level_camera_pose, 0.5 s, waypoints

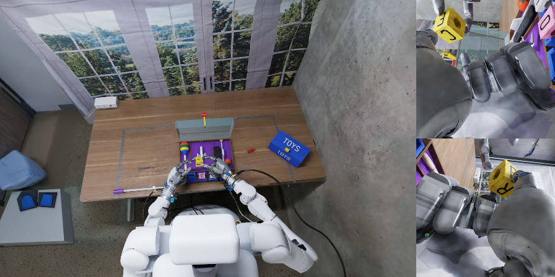R -31 1152 527, -99 -14 3, 5 -57 -82, 35, tips -46 -145 242, -43 -188 242, -15 -141 140, 8 -146 132, 23 -149 128. L -93 1166 511, 91 -32 26, -4 55 83, 46, tips -66 133 234, -65 187 233, -27 144 136, -6 144 133, 13 147 129. Camera 1353, 0 86 51, 100 0 0
R492788382401486503505443418035t500500500i500500500m500500500r500500500l500500500 L477792378591468526496555583046t500500500i500500500m500500500r500500500l500500500

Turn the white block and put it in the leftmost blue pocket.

R504794382406532490495458409000 L486801378598517510484539591049
